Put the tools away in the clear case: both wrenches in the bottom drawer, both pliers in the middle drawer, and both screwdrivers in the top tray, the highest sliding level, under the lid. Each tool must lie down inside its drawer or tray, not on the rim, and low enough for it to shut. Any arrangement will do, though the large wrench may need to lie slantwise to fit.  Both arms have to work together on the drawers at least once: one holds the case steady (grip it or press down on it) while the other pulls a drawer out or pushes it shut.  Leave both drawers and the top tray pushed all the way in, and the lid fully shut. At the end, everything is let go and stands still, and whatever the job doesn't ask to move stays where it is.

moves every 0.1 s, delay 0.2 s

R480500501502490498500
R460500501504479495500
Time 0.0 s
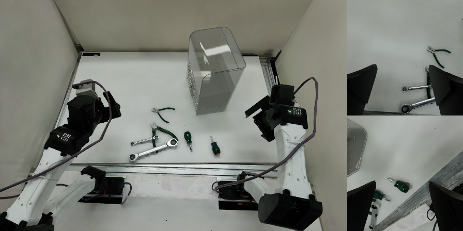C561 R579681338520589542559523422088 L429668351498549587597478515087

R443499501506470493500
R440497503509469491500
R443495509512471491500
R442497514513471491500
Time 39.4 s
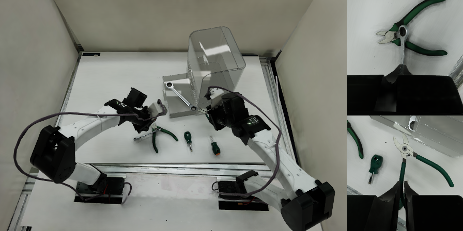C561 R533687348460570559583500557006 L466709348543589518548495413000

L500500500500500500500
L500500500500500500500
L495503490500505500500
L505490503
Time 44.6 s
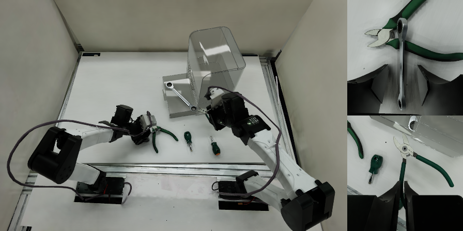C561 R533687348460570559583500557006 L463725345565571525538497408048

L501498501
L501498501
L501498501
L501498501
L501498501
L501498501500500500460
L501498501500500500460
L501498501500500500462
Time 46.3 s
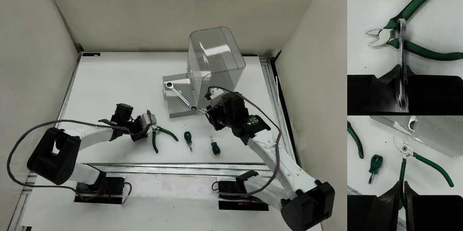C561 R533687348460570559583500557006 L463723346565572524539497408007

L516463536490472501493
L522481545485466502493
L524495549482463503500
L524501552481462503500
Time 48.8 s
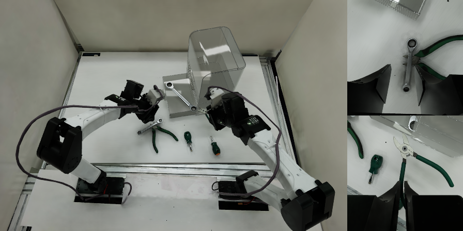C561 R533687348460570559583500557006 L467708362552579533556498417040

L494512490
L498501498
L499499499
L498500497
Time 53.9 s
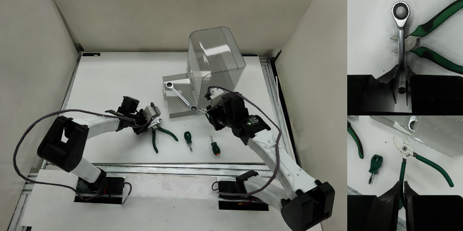C561 R533687348460570559583500557006 L462726354552581528549498413009

L502483503
L504483505503500498491
L505483507504500497491
L505483508504500497491
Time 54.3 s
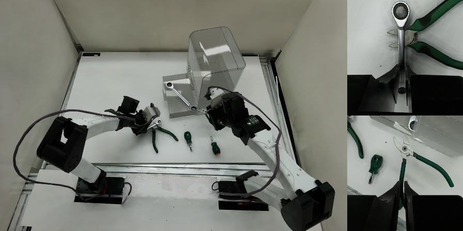C561 R533687348460570559583500557006 L460726352550583525550496413009

L505483508504500497491
L505484508504500497491
L505488506503500498491
L503495502
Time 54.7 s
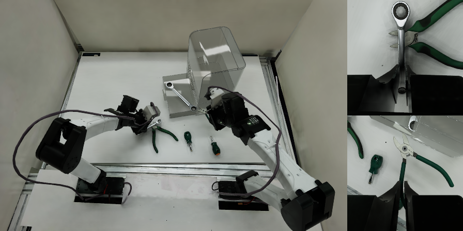C561 R533687348460570559583500557006 L461724353550582526550497413009

hold
L500502498
L500502499
L500502499
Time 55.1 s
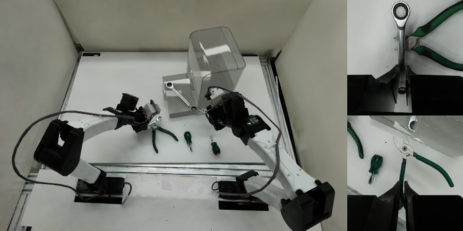C561 R533687348460570559583500557006 L461721355551581528550499413009

L500502499
L500502499
L501502499
L500502499
L500502499
hold
L500490497
L499477495498500500491
L502465500497497500491
L506453507498494498491
L517455522496484498491
L523464529492475498491
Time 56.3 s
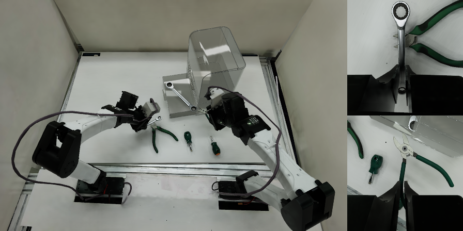C561 R533687348460570559583500557006 L462716355551582527551497414009

L531476539488469500491
L533488545486465501491
L533496548486464501491
L532498548488463501491
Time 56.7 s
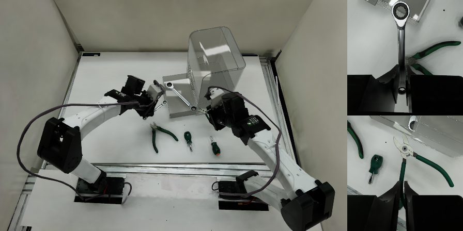C561 R533687348460570559583500557006 L472702366549580534565492425009

L533501549490463499491
L533505551492462499491
L531512548492463499491
L529516545493465499491
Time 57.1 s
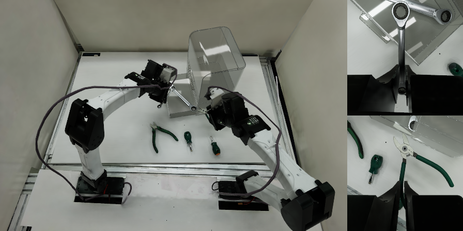C561 R533687348460570559583500557006 L484701380541583538583484446009

L527517542495470500491
L525515542497474501491
L514510528499482502491
L502507513499488504491
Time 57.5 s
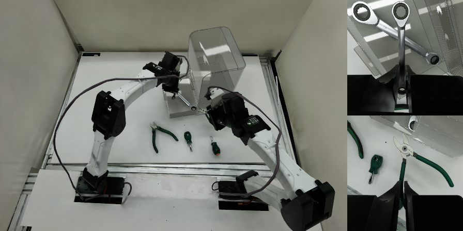C561 R533687348460570559583500557006 L498704398531584544595478477009

L491506498498492505491
L491502499499495504491
L494500502501496503491
L495499503502497503491
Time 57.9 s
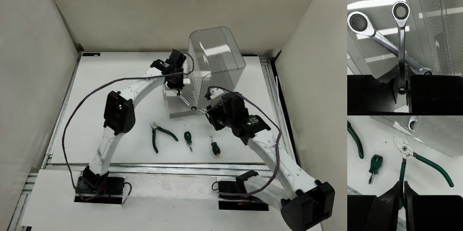C561 R533687348460570559583500557006 L502707402526585545597477487009

L496499503502498503491
L498498502502499502491
L500498501
hold
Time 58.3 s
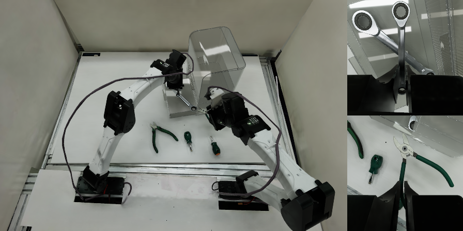C561 R533687348460570559583500557006 L500707402523586546597480490009

hold
hold
hold
hold
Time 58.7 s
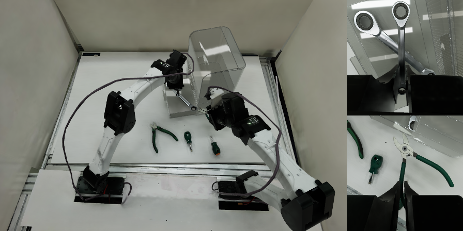C561 R533687348460570559583500557006 L500707402522586547598481490009

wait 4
L503504501500500499491
L505510502499499499491
L506521502
L507532503
L505537501
L501542497497500501491
L499540495496499502491
L499534496497499501491
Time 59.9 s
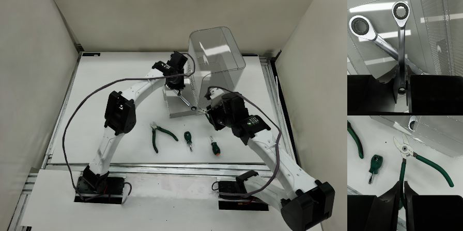C561 R533687348460570559583500557006 L502709404523584549597479489009

L500526498
L500522497
L499518497
L499517496497500501491
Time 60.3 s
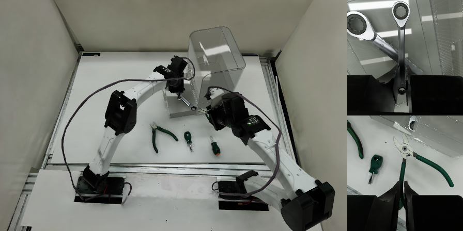C561 R533687348460570559583500557006 L502715403523585548597479490009

L498518495496500501491
L498518495496500502491
L498517495496500502491
L498515495497500501491
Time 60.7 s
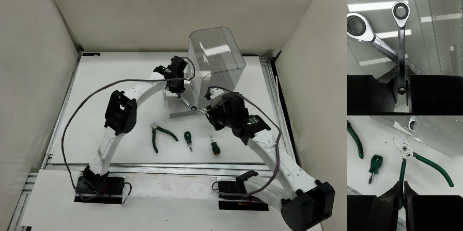C561 R533687348460570559583500557006 L502715404524584549597479490009

L498509496
L500502498
L502494501
L503492503
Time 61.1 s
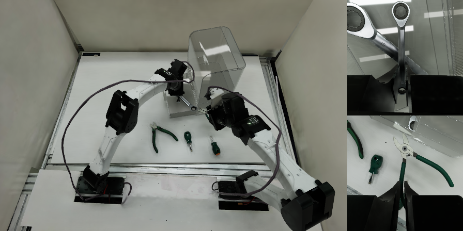C561 R533687348460570559583500557006 L501721402521587545598481491009

L502492502
L502493502
L501493502
L501493502
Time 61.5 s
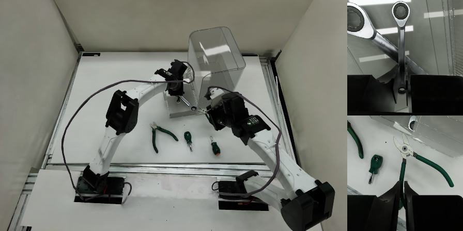C561 R533687348460570559583500557006 L501721402521586545598481491009

L501493502
L501494502
L501493502
L501494502501500500516
L501494502501500500516
L501494501501500500514
L499499498
L498502496
L498503496
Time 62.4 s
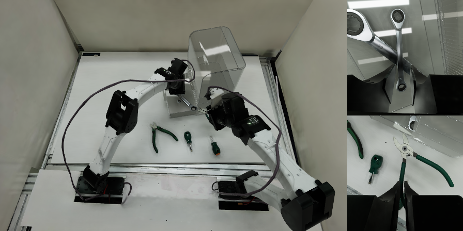C561 R533687348460570559582500557006 L502719403523585547597479490024

L498503496
L494489491
L490475486497500502500
L486455489498503501500
L485438495500507499500
L491438505509519492500
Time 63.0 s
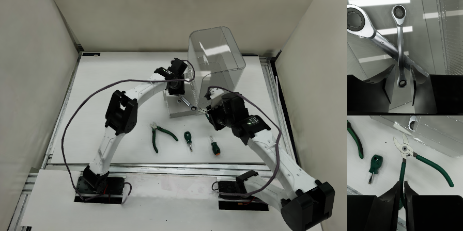C561 R533687348460570559582500557006 L501717401522586545598481490024

L494446510516531487500
L483470504515537487500
L480486501515540487500
L480497502516541487500
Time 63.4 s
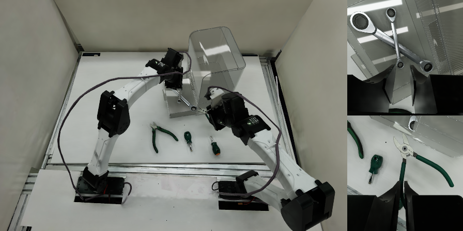C561 R533687348460570559582500557006 L499701400535582545593474475024

L482501501517541487500
L485499505523539486511
L486496507529536486511
L486496504530532486521
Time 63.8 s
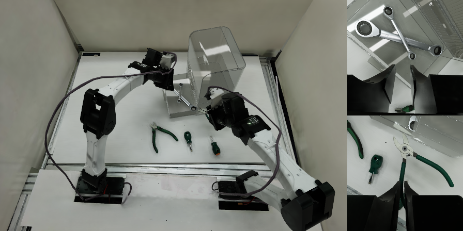C561 R533687348460570559582500557006 L490701399557573536577467445025

L487496503531529487514
L488498502530528487522
L488502500530527487514
L487506498529527487523
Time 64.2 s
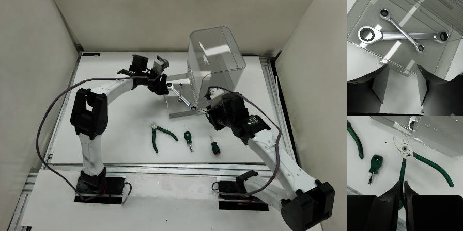C561 R533687348460570559582500557006 L484705399574559532556472422048

L486509495528527487514
L486511497526524488523
L487516500524522488514
L500528499516516492512
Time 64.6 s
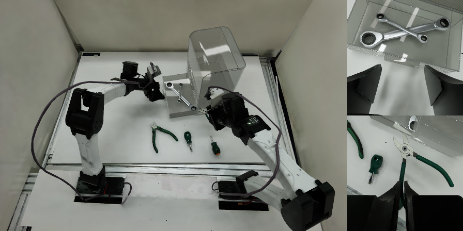C561 R533687348460570559582500557006 L479708398586544526536485408074

L513542497507512495500
L515540494501508497500
L511530493499506498500
L506518493499505498500
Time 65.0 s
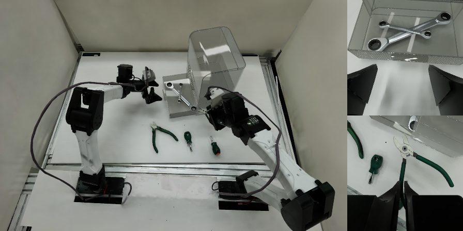C561 R533687348460570559582500557006 L477711400591534523525498403087

L501513494499504498500
L501514494499503498500
L500514494499503498500
L500515494498503499500
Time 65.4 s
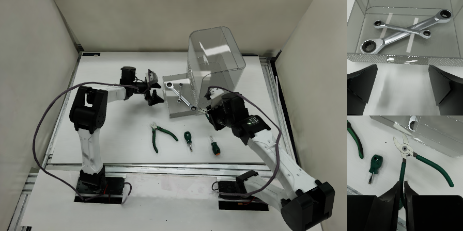C561 R533687348460570559582500557006 L480713399592534521523498403087

L499514495497502499500
L500509496
L500503498
hold
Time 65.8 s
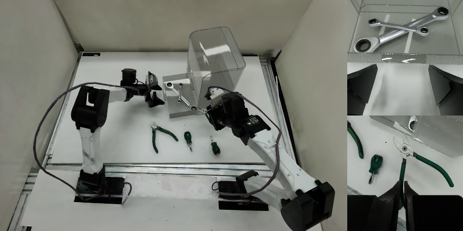C561 R533687348460570559582500557006 L480717398593533518520497402087

L500498501
L499498501
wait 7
L508498502
L517497504
L525497507
L531498510
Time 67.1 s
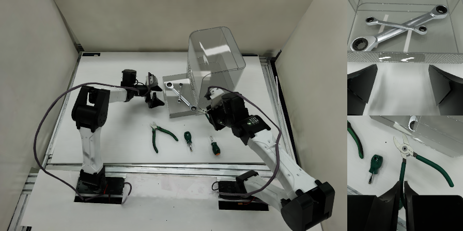C561 R533687348460570559582500557006 L480717397593532517519496402087

L538498515
L541499518500497501500
L546499518500497501500
L548499518501496501500
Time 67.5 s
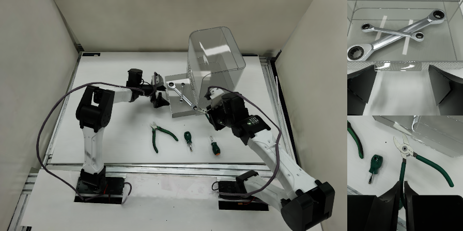C561 R533687348460570559582500557006 L488717398593532515517496402087

L548499518501496500500
L548499518500496500500
L542499517500496500500
L537498516500496500500
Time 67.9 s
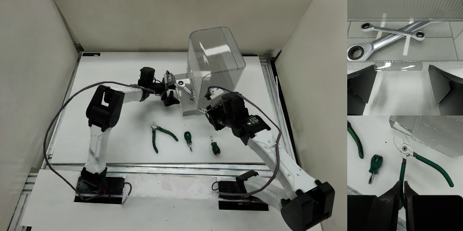C561 R533687348460570559582500557006 L502718400593533515517497401087

L529498513500496500500
L523499513499496500500
L521499512499496500500
L520500511499497501500
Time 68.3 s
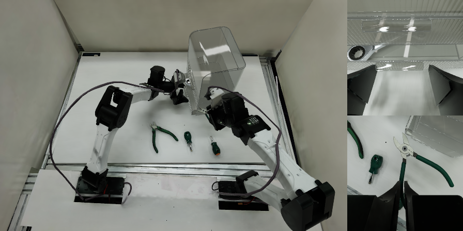C561 R533687348460570559582500557006 L512718402593533515517498401087

L516500508499497501500
L511500506499497501500
L507501505499497501500
L505501505499497500500
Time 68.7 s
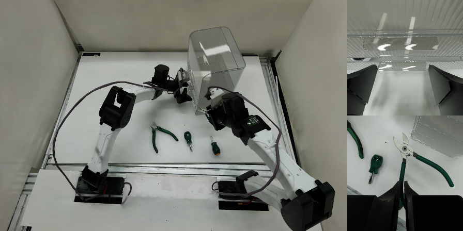C561 R533687348460570559582500557006 L517717404593533516517498401087

L505500505499497500500
L505501505499497500500
L505500505
L504500503
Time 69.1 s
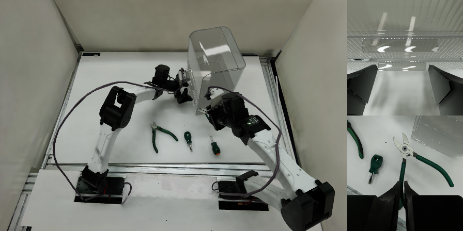C561 R533687348460570559582500557006 L517718405593533516518498402087

L502500502
hold
hold
hold
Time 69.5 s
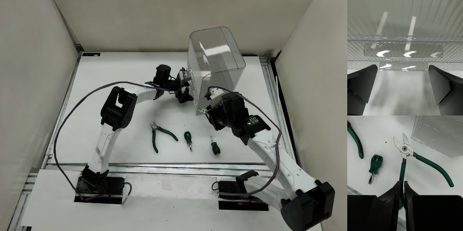C561 R533687348460570559582500557006 L518718405593533517519497402087

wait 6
L484494497
L467488493
L466470492501500498500
L469446492502501496500
L486424500505502493500
L500421498505504492500
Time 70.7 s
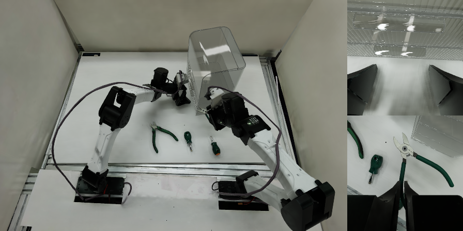C561 R533687348460570559582500557006 L513721403592536518522494403087

L512444495502504495500
L518466497499503497500
L514482493497503499500
L509491492497503500500
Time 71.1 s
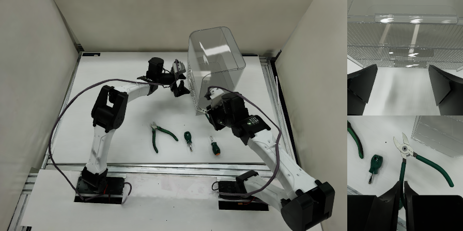C561 R533687348460570559582500557006 L513703407593529521522500402087

L501500493496501500500
L500502493496501500500
L500502493496501500500
L500502493496501500500
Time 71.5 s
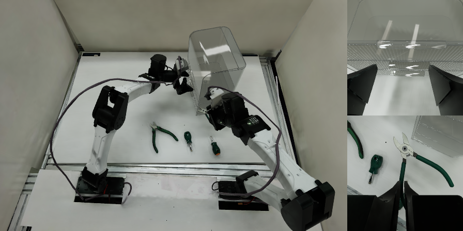C561 R533687348460570559582500557006 L516699407594527520521501402087

L500502493497502500500
L500502494497502501500
L500501494
L500501495
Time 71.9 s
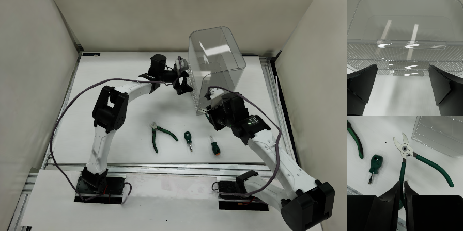C561 R533687348460570559582500557006 L516699407594528520521499402087

L499499497
L498497500
L497496502
L497496502
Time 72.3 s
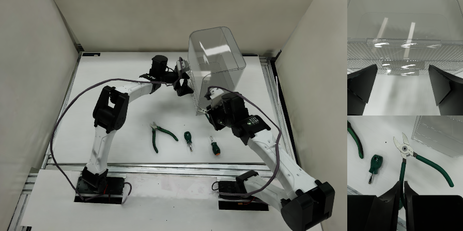C561 R533687348460570559582500557006 L517700405594529518519496402087

L498496503
L499496502
L499496502
L499496502
L499496502
L499496502
L504495503502499499500
L510494504
L509494504
L508495505
L505501503
